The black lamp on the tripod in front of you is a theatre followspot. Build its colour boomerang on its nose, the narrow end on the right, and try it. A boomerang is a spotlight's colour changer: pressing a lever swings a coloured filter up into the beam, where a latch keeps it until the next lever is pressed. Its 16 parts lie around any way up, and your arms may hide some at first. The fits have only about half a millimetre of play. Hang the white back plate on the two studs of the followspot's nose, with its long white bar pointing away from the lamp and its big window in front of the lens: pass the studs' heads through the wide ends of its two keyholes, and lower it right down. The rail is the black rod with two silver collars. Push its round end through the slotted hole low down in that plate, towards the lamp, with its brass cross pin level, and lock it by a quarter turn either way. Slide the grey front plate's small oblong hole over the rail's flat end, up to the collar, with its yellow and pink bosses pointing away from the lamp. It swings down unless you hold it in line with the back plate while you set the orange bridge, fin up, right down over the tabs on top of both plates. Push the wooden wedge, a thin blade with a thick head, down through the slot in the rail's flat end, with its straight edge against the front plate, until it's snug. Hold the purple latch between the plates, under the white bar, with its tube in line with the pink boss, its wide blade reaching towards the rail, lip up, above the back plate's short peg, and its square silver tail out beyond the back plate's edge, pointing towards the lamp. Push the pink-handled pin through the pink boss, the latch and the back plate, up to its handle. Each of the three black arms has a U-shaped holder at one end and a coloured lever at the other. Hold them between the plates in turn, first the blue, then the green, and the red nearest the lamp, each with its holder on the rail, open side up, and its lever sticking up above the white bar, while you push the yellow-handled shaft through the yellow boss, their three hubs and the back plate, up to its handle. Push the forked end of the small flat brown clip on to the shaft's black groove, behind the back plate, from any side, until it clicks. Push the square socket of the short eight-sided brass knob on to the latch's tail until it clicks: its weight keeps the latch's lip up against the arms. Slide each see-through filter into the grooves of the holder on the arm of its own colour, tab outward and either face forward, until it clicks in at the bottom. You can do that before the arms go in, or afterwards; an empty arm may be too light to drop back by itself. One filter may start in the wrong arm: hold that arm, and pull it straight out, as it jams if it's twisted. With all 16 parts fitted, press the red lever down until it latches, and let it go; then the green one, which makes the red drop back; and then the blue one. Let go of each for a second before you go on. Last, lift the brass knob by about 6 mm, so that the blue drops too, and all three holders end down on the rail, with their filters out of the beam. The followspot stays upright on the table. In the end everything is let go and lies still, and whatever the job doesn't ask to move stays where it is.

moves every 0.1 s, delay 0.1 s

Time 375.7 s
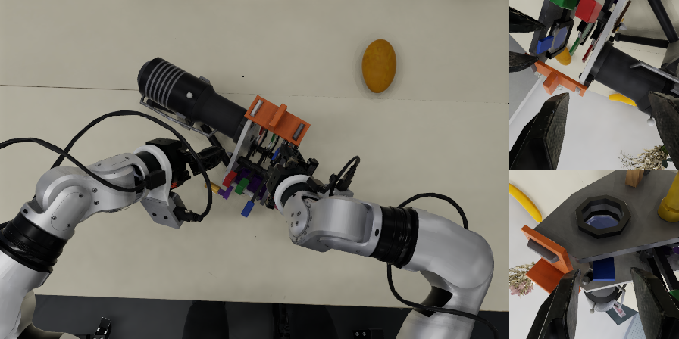C575 R507668300480570569457557430036e555630258 L481659300552571546415545528059e431623245

R499498500
R500497501
R499498500
R499498500
R500498500
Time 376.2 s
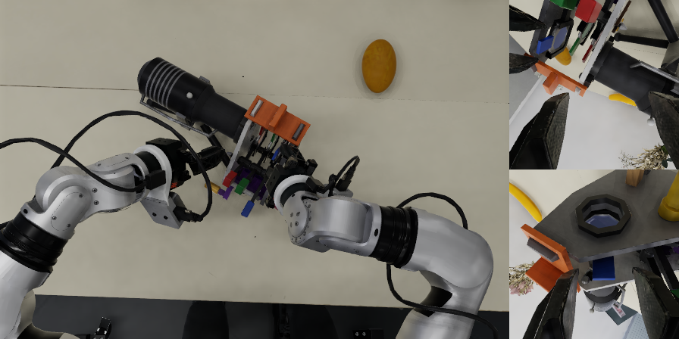C575 R507667300480569569458558430038e555630258 L481659300552572546415545528059e431623245

R500493498
R501488495
R502485493
R502485491
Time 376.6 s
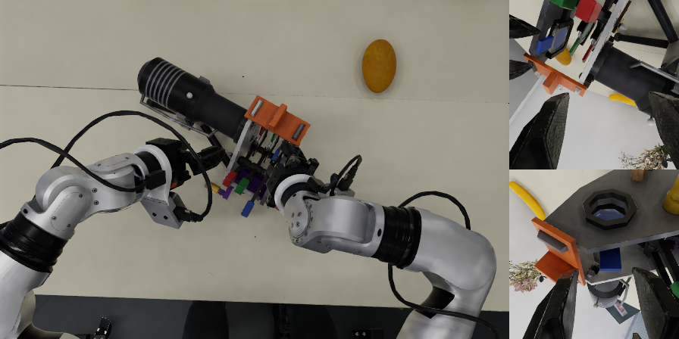C575 R507664299481569570457558431038e555628258 L481659300552572546415545528059e431623245

R501491493 L512505494503498499460
R500497495 L525510488507497497460
R500501498 L532510486508497496460
L525512488507497496473
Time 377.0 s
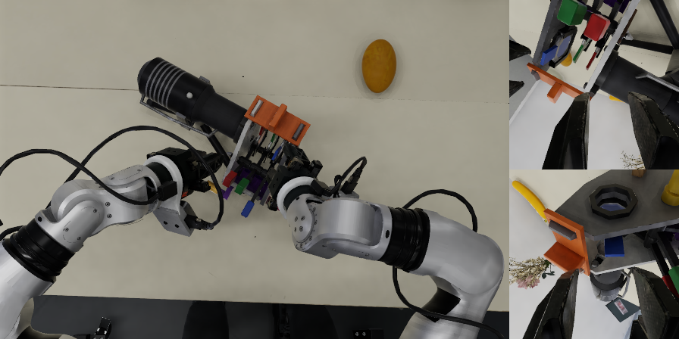C575 R508661298480569570457558431038e556626257 L486662297552569549415545527020e430625244

L515517490505495497487
L505519489503497498500
L499516489
L494514489
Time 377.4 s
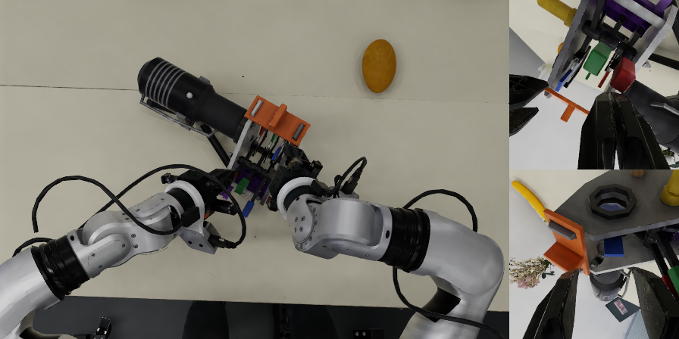C575 R508661298480569569457558430038e556626257 L491668293553565554416547526000e429628244

L493516487
L493518486
L495519487
L496521489
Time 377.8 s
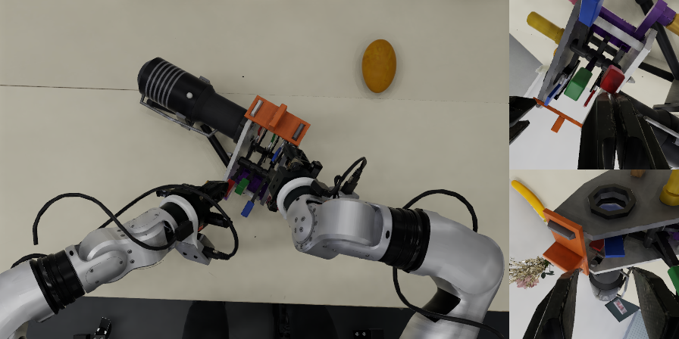C575 R508661298480569569457558430038e556625257 L488673290553564555416547526000e427630241

Re501495498 L496522491
Re501495498 L497522494
L498521496
L500515497
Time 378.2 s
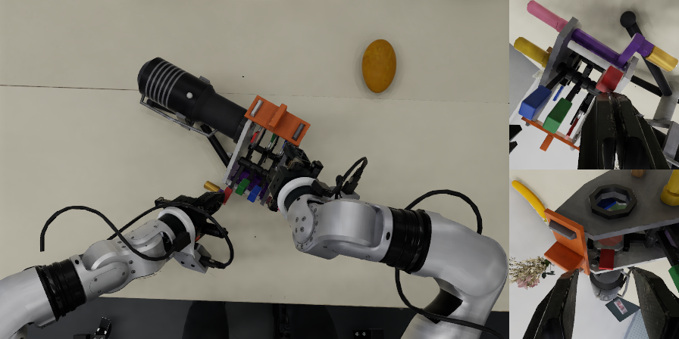C575 R508661298480569569457558430038e556624257 L486680287553564555416547526000e426632240

L499508498
L500503498
L500502498
L500502498
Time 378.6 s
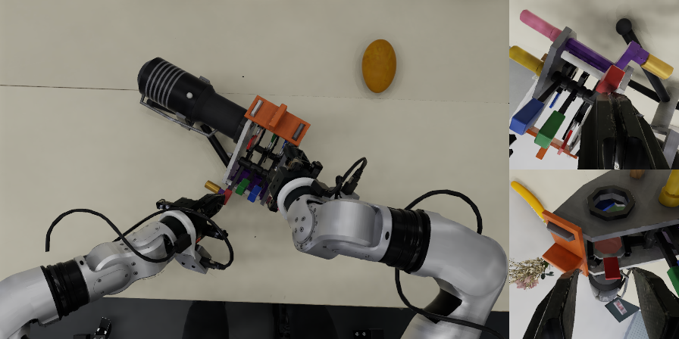C575 R508661297480570569457557430038e556625257 L486683287553564556416547526000e426634241

L499498496
L499494495
L499492494
L500491494
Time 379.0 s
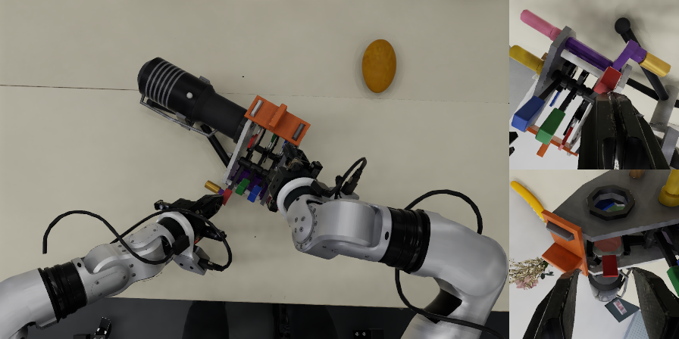C575 R508661297480570569457557430038e556624257 L486682287553564556415546527000e425633240

L499491495
L499491495
L500491496
L500494497
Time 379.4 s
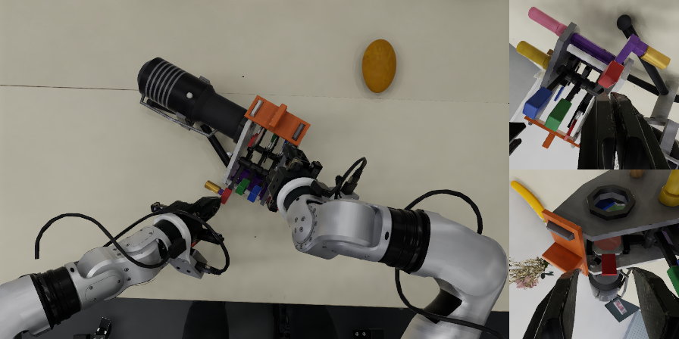C575 R508661297480569569457557430038e556624257 L485679285553564556415546527000e425631238

L501496498
L500499498
L501499499
hold
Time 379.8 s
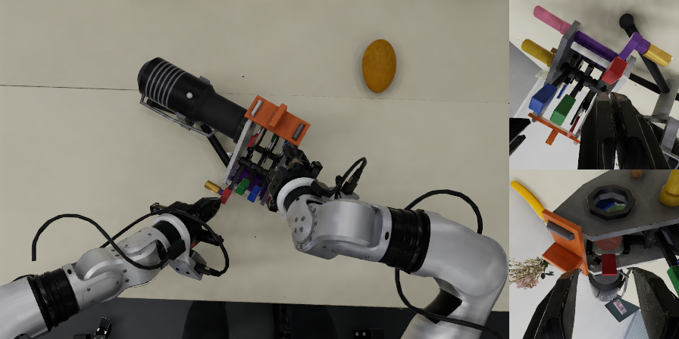C575 R508661297480569569457557430038e556624257 L485678285553564555416546527000e425630237

hold
R504494495496498506522
R508489490492496512522
R513486485490495516513
R513488479488493516500
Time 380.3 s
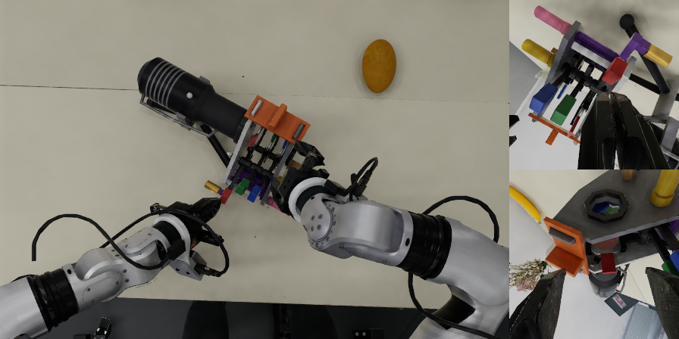C575 R510660296476572565454551427058e560624255 L485678285553564555416547527000e425630237

R514497478486494515500 L497495500499499508500
R514506478485496514500 L495491501498498516500
R513513480484498513500 L493485500499499521500
R513514482485499513500 L492483498499501522500
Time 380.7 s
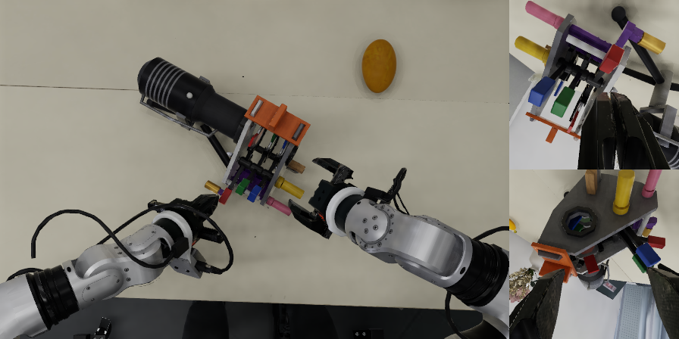C575 R516661287457576549450525417060e571626244 L484675286544569557410536526000e426628238

R516509481485498513500 L494480501503502522500
R521504480486497514500 L498479504505504522500
R514499487492497510500 L507480510507505521500
R504498495498497505500 L513480515508506520500
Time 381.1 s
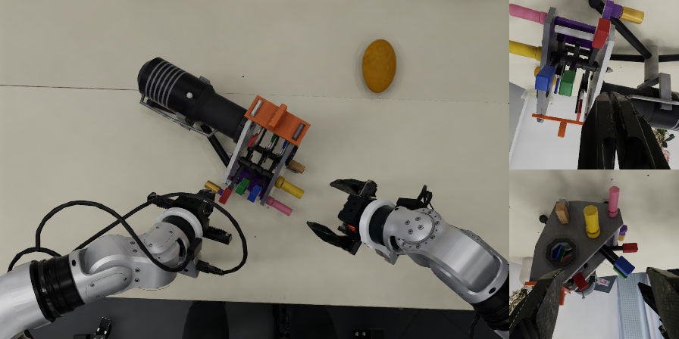C575 R523664280445576535447501415060e577627234 L483667286528575560406510531000e429624243

R497498499 L524491514505506518500
L529501512503505516500
L527507508500503512500
L511512506501499507500
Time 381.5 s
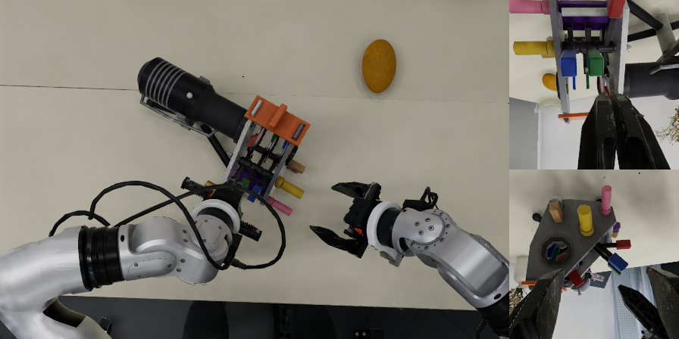C575 R523663279442574533450499414060e578627232 L494664289519576563410488542000e440622254

L499517504501497502500
L494519497
L493517492
L493516489
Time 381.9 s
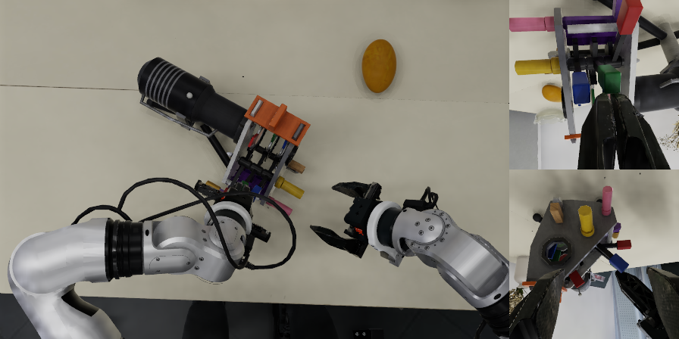C575 R523664279442574533450499414060e578627232 L494670288515577562410485540000e443625257

L493518490
L494520492
L495521494
L497521498
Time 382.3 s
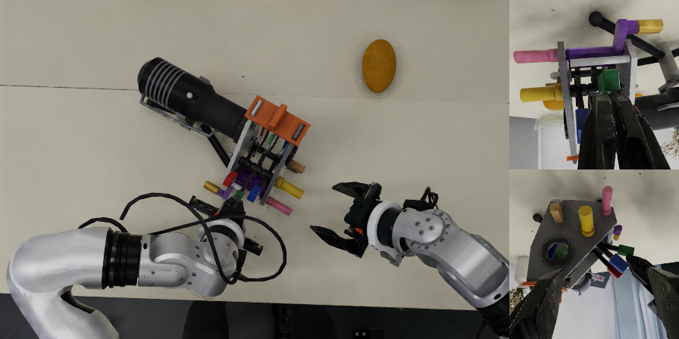C575 R523664279442574533450499414060e578627232 L492677284515577562409485540000e441629257

L498520500
L500515501
L500507502
L501502502
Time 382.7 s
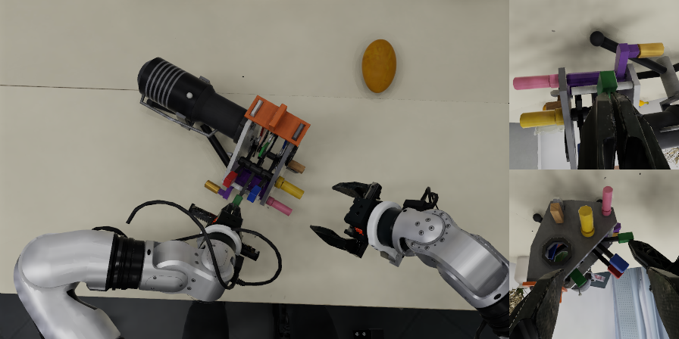C575 R523664279442575533449499414060e578627232 L491683283515577563409485540000e440634257

hold
hold
L499496499
L499493498
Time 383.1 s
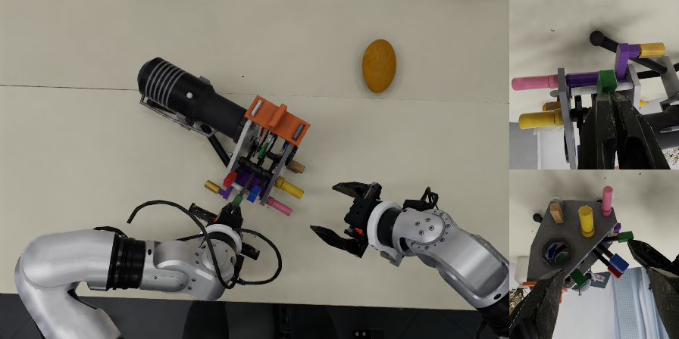C575 R523664279442575533449499414060e578627232 L491684284515576563409485540000e440634257

L498491496
L499491496
L498492496
L499492496
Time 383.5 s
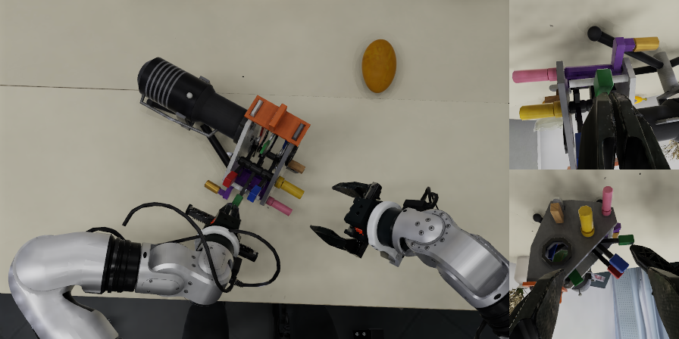C575 R523664279442575533449499414060e578627232 L490681283515576564409485539000e439632256

L499492496
L499494498
L499497499
hold
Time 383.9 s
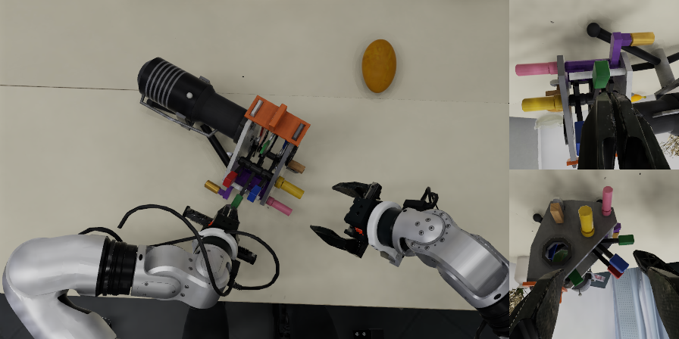C575 R523664279442575533449499414060e578627232 L490679282515576564409485539000e439631256

hold
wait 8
L499487492494497502500
L499475484487494504500
L509461490488496502500
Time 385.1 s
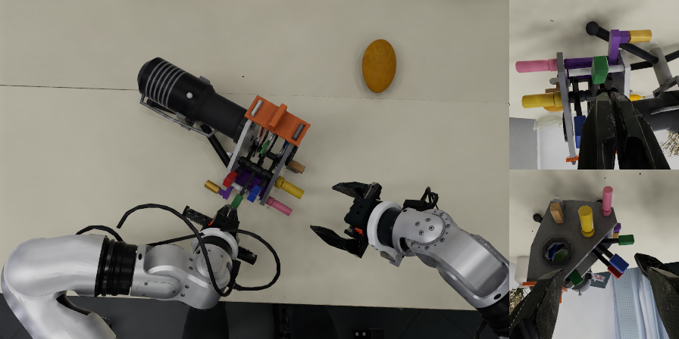C575 R523664279442575533449499414060e578627232 L490675281513577562409484539000e440628256

L518458500491499500500
L524476517493502500500
L524496526491504502500
L518508527492504502500e524497512
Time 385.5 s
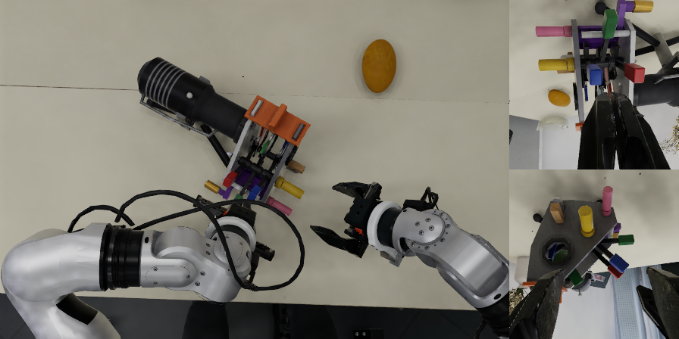C575 R523664279442575533449499414060e578627232 L496664282512583555410486541000e445619257

L507513518495502502500e513500507
L499518508
L495521497
L493519492
